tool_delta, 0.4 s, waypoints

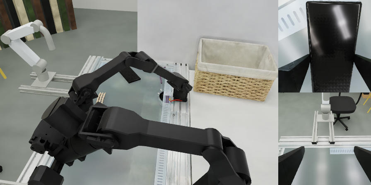R -228 499 331, -76 64 11, 15 0 99, 86. L -198 760 648, -4 100 5, 55 -2 83, 70. Camera 774, 0 65 76, 100 -1 0

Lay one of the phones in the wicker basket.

L502536446500500507459
